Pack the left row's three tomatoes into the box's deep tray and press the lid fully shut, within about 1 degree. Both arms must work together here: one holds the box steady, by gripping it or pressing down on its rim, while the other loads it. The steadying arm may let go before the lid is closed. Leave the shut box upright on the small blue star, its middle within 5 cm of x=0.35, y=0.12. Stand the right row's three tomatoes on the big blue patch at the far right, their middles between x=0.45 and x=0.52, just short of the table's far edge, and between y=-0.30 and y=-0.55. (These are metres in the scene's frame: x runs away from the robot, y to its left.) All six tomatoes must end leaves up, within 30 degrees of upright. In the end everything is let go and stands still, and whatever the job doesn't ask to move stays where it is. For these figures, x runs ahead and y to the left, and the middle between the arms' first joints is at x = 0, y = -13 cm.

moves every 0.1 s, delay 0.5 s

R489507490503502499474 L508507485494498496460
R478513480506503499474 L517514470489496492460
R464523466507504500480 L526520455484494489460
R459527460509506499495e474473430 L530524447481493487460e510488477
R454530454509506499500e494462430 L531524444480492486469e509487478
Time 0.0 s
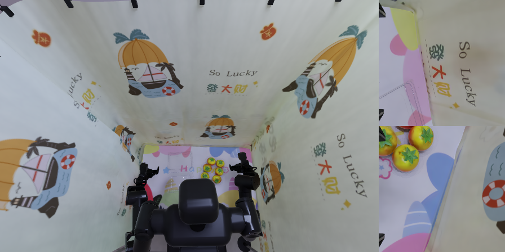C563 R580818330482583553595501530108e572779222 L419816329522558579596501473107e423771202

R455530451508505498500 L529525442480493487481
R459529455506504499500 L527522450482493488494
R464525462505503500500e500475472 L524520456484494490500
R474518473504502500500e507485485 L517513470489496493500e502493491
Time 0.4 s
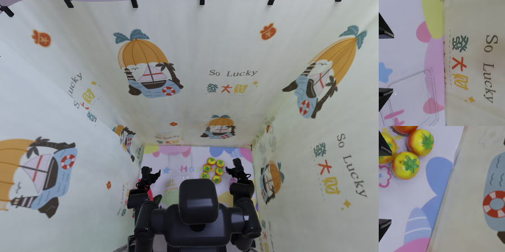C563 R568824322489575565597494523082e562774206 L429823313526570567597481483055e428769196

R481514480502501500500 L511509478492497495500e493492492
R491507490 L502506488496499498500
R497503495e506499499 L500503495
Re506500501
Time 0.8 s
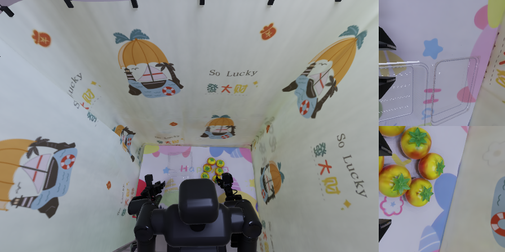C563 R551834306497566575598488514082e559762187 L441833290534581547592461501036e432766190

hold
hold
hold
R498515508 L501514498
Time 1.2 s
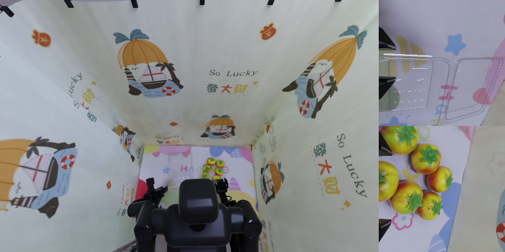C563 R548837303498565576598488513082e560759185 L443835286535583544591459505036e433764188

R495530516 L503528497
R496536515e513522526 L509532499
R497535509e518518525 L511527504e483503508
R499529503 L510520509e480504510
R499522502 L507518507
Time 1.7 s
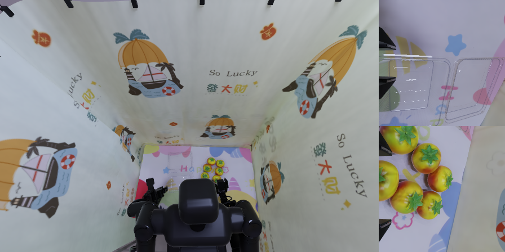C563 R547839303498565576598488513082e562761187 L442837286535582545591459505036e432764188

R500511502500500500470e510505509 L506510505500501500470
R500503501500500500470e511502505 L502503503500501500470
R500499501501499500479 L501500501500501500481
R500500500500500500479 L501500501500500500495
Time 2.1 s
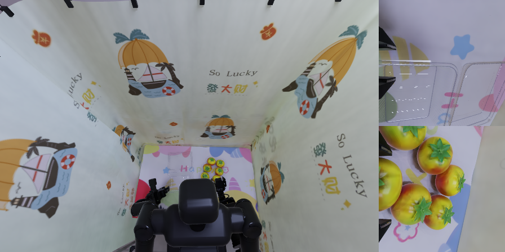C563 R546854307498565576598488513082e566767195 L445849287535583544591459505036e428765190

R500501500500500500480 L501500501500500500495
L501500501500500500495
R500484500
R500469500
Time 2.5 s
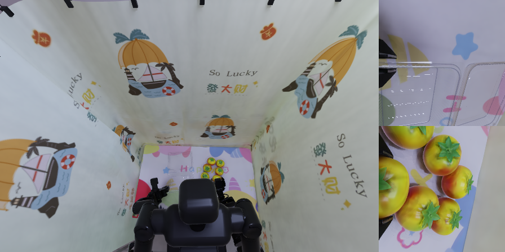C563 R546855307498565576598488513074e568769197 L446851288535583544591459504012e427766192

R501459500e521487490 Le487496500
R502458499e526487493 Le483495500
R499467500 L499501498
R498478499
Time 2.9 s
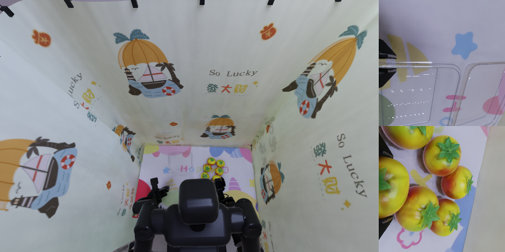C563 R546852308497565576598488514073e570767195 L446851288535583544591459504012e426766192

R500490498
R500497499e509499502 Le490497500
Re508500504 Le491497500
hold
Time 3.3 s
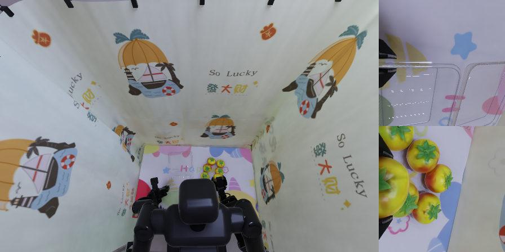C563 R546838308498564577598488513073e575764193 L446851289535583544591459504012e423765193

hold
hold
hold
hold
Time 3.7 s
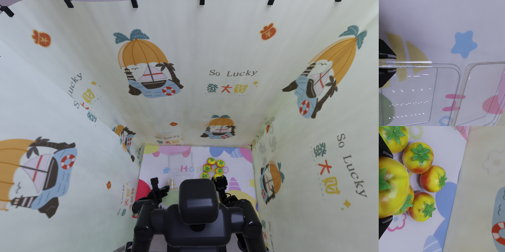C563 R546836307498564576598488513073e577763192 L446851288535583543591459504012e422765193

hold
hold
R512501513496500501490
R523501526492500502490
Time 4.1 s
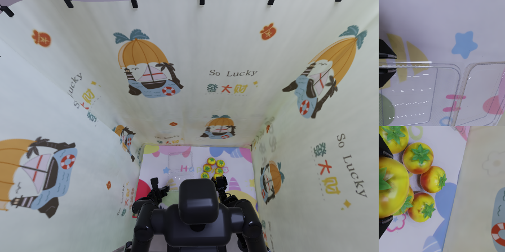C563 R546836307498565576598488513073e578763193 L446851289535583544591459504012e422765193

R538495545490501502490
R543494553488501503490
R548491559489501503490e519524567
R548492559489501503490e521517575
R549494559488501502490
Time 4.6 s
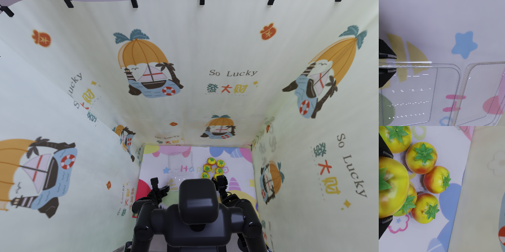C563 R550837311496570571599491514073e579766198 L446851289535583544591459504012e421765193

R547493559488501503490
R547493559488501504490
R547494557487501503490
R540498550488500502490
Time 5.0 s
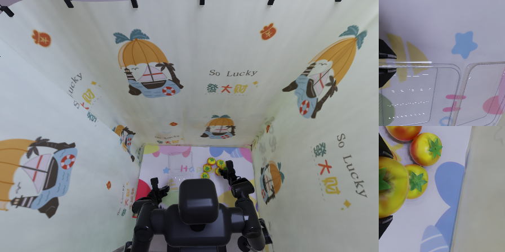C563 R567838329491583555599501516073e586773221 L446851289535583544591459504012e421765193

R535501544490500502490
R523518529494500501490
R514532516497500500490
R503538503
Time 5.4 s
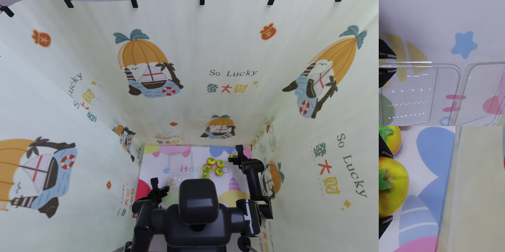C563 R586838349486592537599510514073e594771252 L446851289535583544591459504012e421765193

R499534500
R498525500
R498519498
R498509500500500500514
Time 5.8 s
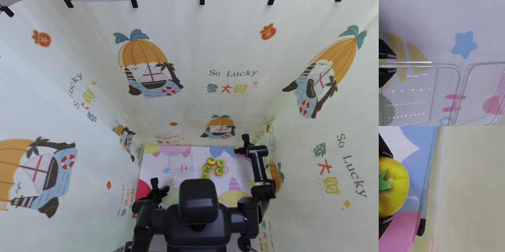C563 R597845362483594528598514513073e597762273 L446851289535583544591459504012e421765193

R498503500500500500507
R498500501500500500505
hold
hold
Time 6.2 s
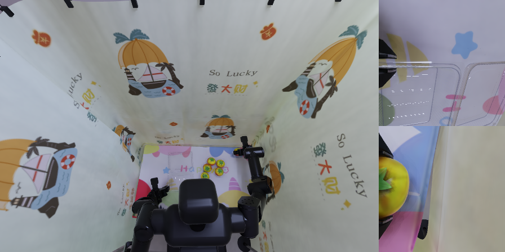C563 R597856362483595527598514513073e594762277 L446851289535583544591459504012e421765193

hold
hold
hold
hold
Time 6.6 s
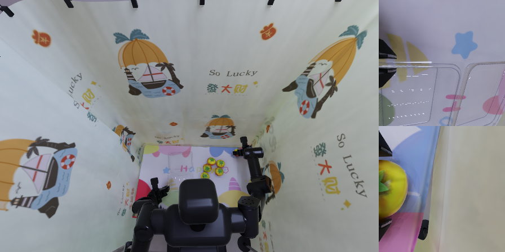C563 R597856362483595527598514513081e593762277 L446851289535583544591459504012e421765193

hold
R500484500
R500469500
R499459499
R495458494502500500500
R483471481505500499500
R474484469507500498500
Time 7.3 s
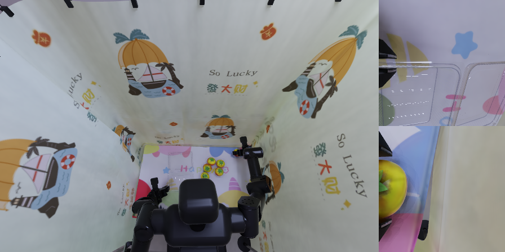C563 R596855361483595526598514513081e594762276 L446851289535583544591459504012e421765193

R462497455507500499500
R458500452508500499500
R456501450508499499500
R457501449508499499500
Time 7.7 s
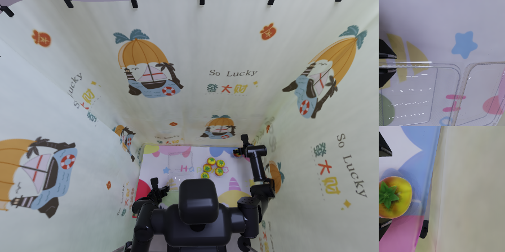C563 R593838359485594530599511513081e596765267 L446851289535583544591459504012e421765193

R457500450508500499500
R458500450508500498500
R462501456506500499500e491493446
R465502460504499500500e496489456
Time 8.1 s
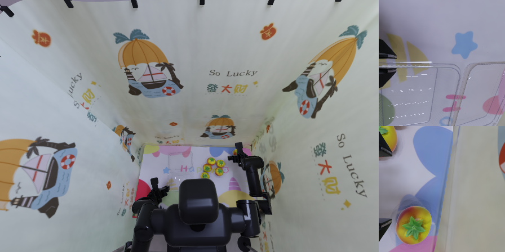C563 R577837342488590541599507514081e590774245 L446851289535583544591459504012e421765193

R476501472503499499500
R483501479502499499500
R491500490
R496501495
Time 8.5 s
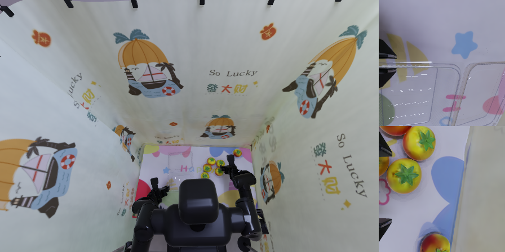C563 R560836325491585552599501514081e582776222 L446851289535583544591459504012e421765193

hold
hold
hold
R498516507
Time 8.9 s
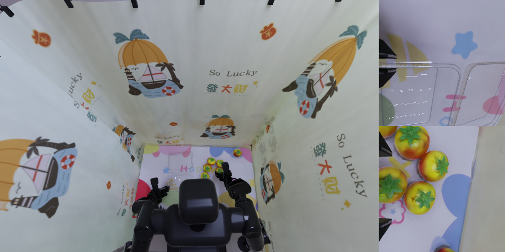C563 R553837317492583555599500515081e581774212 L446851289535583544591459504012e421765193

R497532515
R497540511
R498538507
R499531501
R500523500
R500511500500500501472
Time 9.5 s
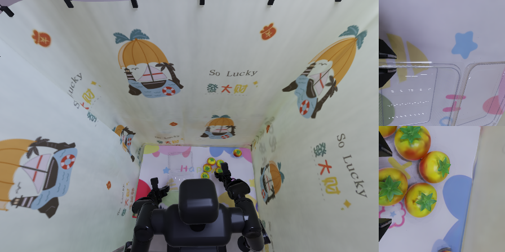C563 R553843320492583555599500515081e581774213 L446851289535583544591459504012e421765193

R499503500500500501472e504499503
R499500501500500500480e505499502
R501500501500499499482
R501500501500500500482
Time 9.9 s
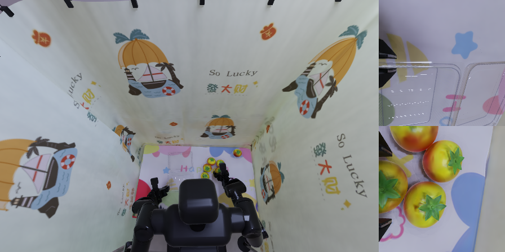C563 R553855321492583555599499515081e580776217 L446851289535583544591459504012e421765193

R500500500500500500482
R500485500
R500469500
R501459502
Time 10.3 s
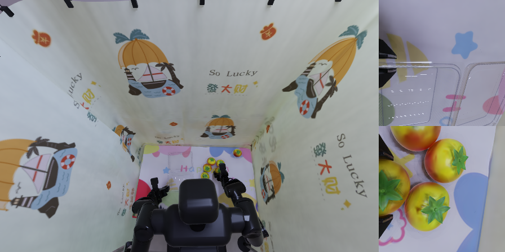C563 R552856322492583555599500515071e581776218 L446851289535583544591459504012e421765193

R502458501
R501467501
R501476502
R500489500
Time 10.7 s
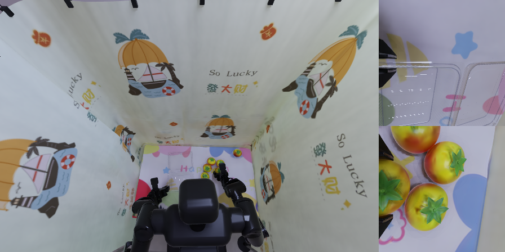C563 R552849321492583554599500515071e581775217 L446851289535583544591459504012e421765193

R500496501
hold
hold
R507500514500492500490
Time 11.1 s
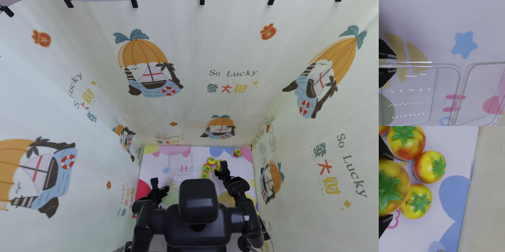C563 R552837322492583555599500515071e582775216 L446851289535583544591459504012e421765193

R515500529500484500490
R527498549501477499490
R529497557501472499490
R535497562502471498490
R535498561502471497490
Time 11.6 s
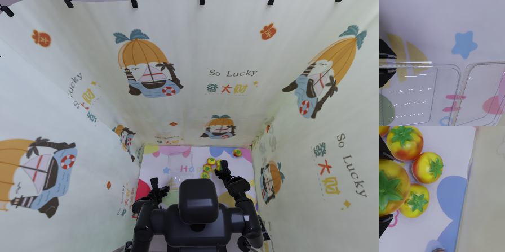C563 R552837323488583554598501520071e586773221 L446851289535583544591459504012e421765193

R532502554501475497490
R528504549501478498490
R518519533501485499490
R512533521500493498490
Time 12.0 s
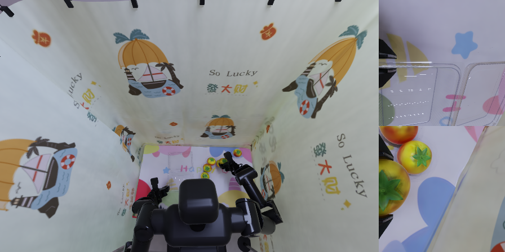C563 R564837346465582544580502560071e604765245 L446851289535583544591459504012e421765193

R502539506499497499490
R501533503
R500525500
R500519500
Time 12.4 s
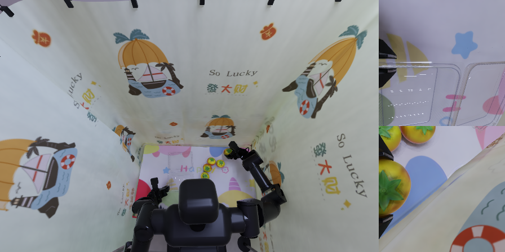C563 R573840361456582535562499579071e607759262 L446851289535583544591459504012e421765193

R500509501500500500514
R500502501500500500508
R500500501500500500505
hold
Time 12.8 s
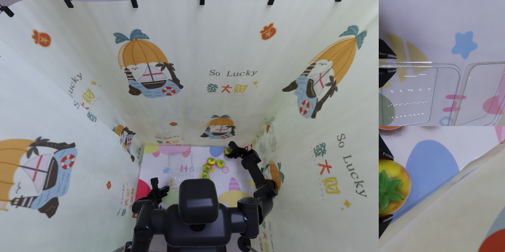C563 R574854362455583533559500580071e600762269 L446851289535583544591459504012e421765193

hold
hold
hold
hold
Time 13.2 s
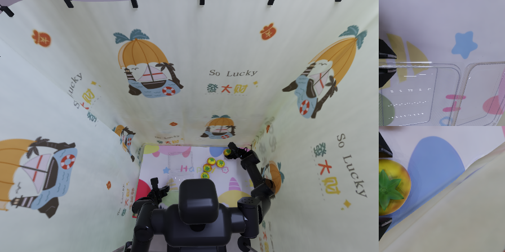C563 R574856362455583533560500580079e598763270 L446851289535583544591459504012e421765193

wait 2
R500481500
R500462500
R498454494501502500500
R494458484501504500500
R483475462500508500500
R476488447500512500500
R472498440499511501500
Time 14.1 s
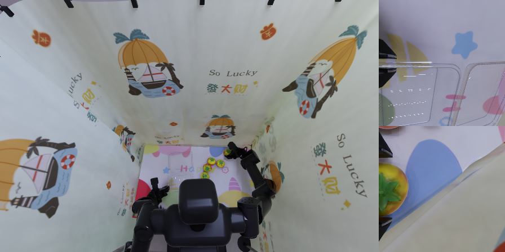C563 R573846362456583533560500580078e603761265 L446851289535583544591459504012e421765193

R476499444499511501500e497512450
R484499460499508500500e493511461
R487500471499506501500
R496499488500503500500
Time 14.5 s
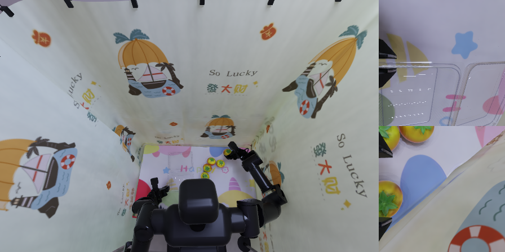C563 R567837351460583540569499572078e610759254 L446851289535583544591459504012e421765193

R498501494
hold
hold
R498511505
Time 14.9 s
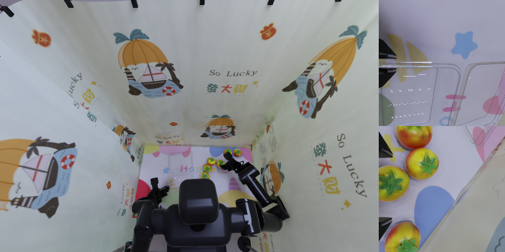C563 R559836334465583544578500563078e609762239 L446851289535583544591459504012e421765193

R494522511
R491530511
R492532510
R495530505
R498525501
